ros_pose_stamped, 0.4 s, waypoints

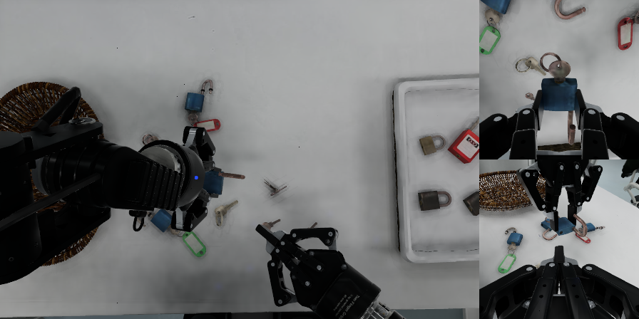R 276 -19 133, 59 73 -35, 80 -58 15, 0. L 347 61 105, 0 -27 -96, 99 -13 3, 35. Camera 311 5 703, 12 2 -99, 1 -100 -2
right_pose: {position: {x: 0.2757, y: -0.0188, z: 0.1329}, orientation: {x: -0.712, y: -0.411, z: -0.531, w: 0.204}}
right_gripper: {position: 0.0000}
left_pose: {position: {x: 0.3472, y: 0.0610, z: 0.1054}, orientation: {x: 0.744, y: 0.654, z: -0.091, w: 0.101}}
left_gripper: {position: 0.0350}

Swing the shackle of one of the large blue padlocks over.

right_pose: {position: {x: 0.3088, y: -0.0099, z: 0.1487}, orientation: {x: -0.708, y: -0.414, z: -0.535, w: 0.203}}
left_pose: {position: {x: 0.3222, y: 0.0700, z: 0.1172}, orientation: {x: 0.881, y: 0.439, z: -0.106, w: 0.139}}
left_gripper: {position: 0.0000}
